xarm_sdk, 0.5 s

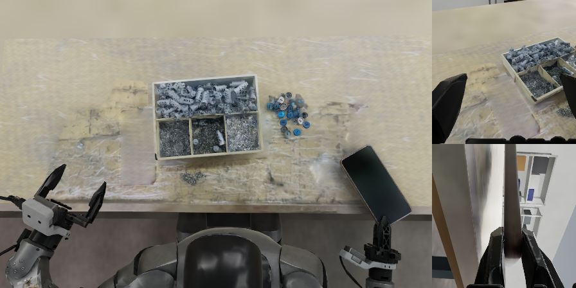R 74 -363 37, 99 -11 -3, 3 3 100, 13. L 164 277 227, 88 -37 -29, -38 -93 3, 82. Camera 151 4 860, 13 3 -99, 1 -100 -3
right.set_servo_cartesian([73.8, -363.4, 36.9, 91.5, 1.9, 84.0])
right.set_gripper_position(137)
left.set_servo_cartesian([164.2, 277.3, 227.2, 174.9, -72.9, -17.3])
left.set_gripper_position(850)

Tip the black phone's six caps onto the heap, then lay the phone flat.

right.set_servo_cartesian([67.0, -367.3, 16.9, 90.6, 0.4, 83.6])
right.set_gripper_position(0)
left.set_servo_cartesian([164.2, 277.1, 227.2, 174.9, -72.9, -17.4])
